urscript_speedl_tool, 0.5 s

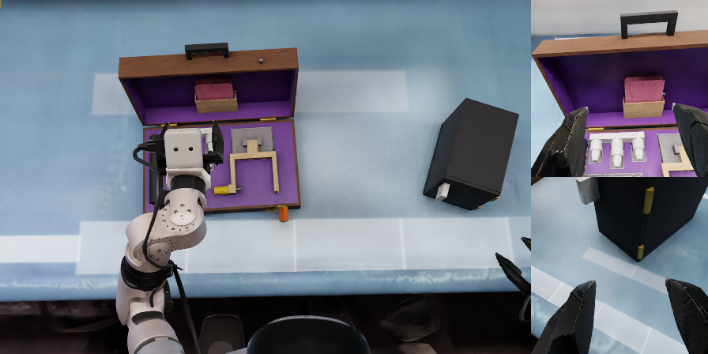R 414 844 106, -42 46 78, 88 0 48, 50. L -115 733 280, -4 40 92, 100 0 5, 66. Camera 940, 0 96 27, 100 0 0

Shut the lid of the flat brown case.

speedl(in_tool([0.000, 0.000, 0.000, 0.00, 0.00, 0.00]), a=5) # right
rq_move(103) # right
speedl(in_tool([0.073, 0.032, 0.077, 0.00, 0.18, -0.01]), a=5) # left
rq_move(2) # left
